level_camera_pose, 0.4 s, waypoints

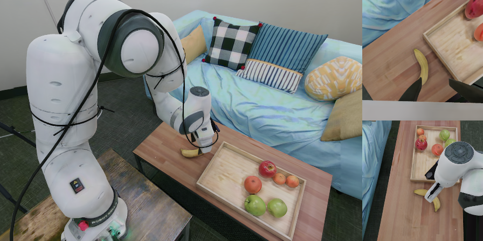R 70 760 547, 3 100 2, 33 1 -94, 72. Camera 875, -1 73 69, 100 1 0
R517690387503600502533501406072

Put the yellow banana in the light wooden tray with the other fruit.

R521710396500600500544500410063
